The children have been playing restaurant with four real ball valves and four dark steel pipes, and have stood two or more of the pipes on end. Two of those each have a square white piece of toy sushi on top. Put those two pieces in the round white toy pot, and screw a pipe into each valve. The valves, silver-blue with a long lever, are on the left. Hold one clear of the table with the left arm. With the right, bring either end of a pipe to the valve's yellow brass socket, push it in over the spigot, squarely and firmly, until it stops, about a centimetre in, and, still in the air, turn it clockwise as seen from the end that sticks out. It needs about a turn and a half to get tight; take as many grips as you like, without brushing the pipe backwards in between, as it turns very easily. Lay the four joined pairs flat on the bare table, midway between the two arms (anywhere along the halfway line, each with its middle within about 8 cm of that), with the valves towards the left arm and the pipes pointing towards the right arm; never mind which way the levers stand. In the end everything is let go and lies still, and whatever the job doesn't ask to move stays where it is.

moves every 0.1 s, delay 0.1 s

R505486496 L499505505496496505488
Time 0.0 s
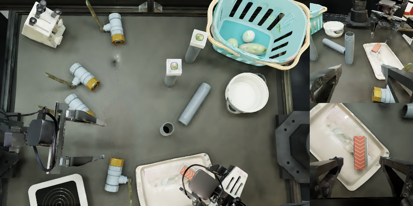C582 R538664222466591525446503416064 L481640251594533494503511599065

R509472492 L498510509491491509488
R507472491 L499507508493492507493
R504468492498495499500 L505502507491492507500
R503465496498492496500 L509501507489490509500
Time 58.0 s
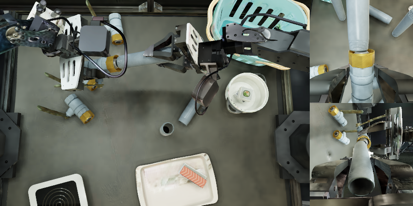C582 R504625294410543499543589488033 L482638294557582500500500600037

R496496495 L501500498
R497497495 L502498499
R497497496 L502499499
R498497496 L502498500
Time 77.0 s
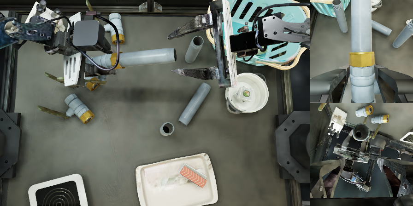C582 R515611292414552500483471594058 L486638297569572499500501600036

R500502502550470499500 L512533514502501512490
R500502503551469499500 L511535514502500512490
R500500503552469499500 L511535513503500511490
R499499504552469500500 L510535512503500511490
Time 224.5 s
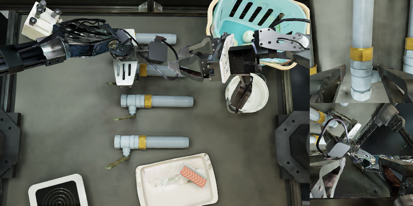C582 R518622292412548502538566565058 L494677304522598499500501600052

L484439504
L479441505
L480462507
L485481507
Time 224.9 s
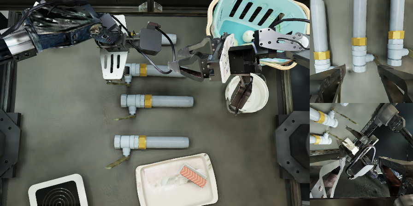C582 R518622292412548502538566565058 L490657303522598499501501600052

L488494506
L487500504
L488501503
L488501503
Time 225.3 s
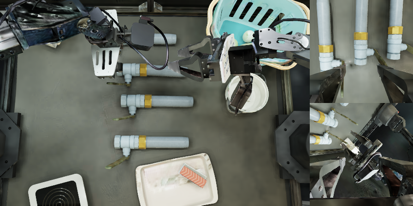C582 R518622292412548502538566565058 L487652304523597500500500600052

L491500504
L494500504
L496500504
L496500503
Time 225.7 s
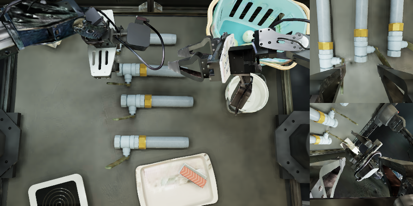C582 R518622292412548502538566565058 L485653304523597500500500600052

L496499503
L498499503
L499499502
hold
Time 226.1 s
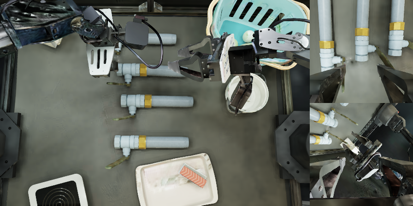C582 R518622292412548502538566565058 L484653305523597500499500600052

hold
hold
hold
hold
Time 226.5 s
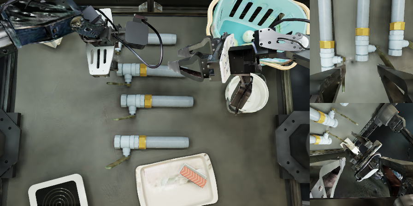C582 R518622292412548502538566565058 L484653305523597500499500600052

hold
hold
hold
hold
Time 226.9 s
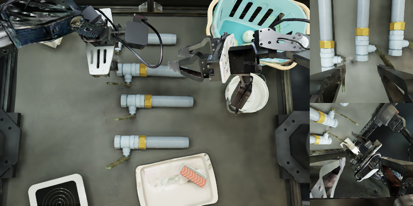C582 R518622292412548502538566565058 L484653305523597500499500600052

hold
hold
hold
hold
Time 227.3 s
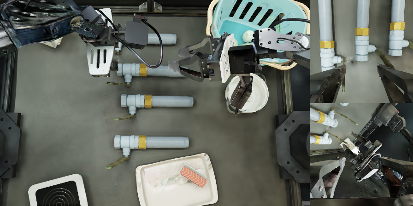C582 R518622292412548502538566565058 L484653305523597500499500600052

done
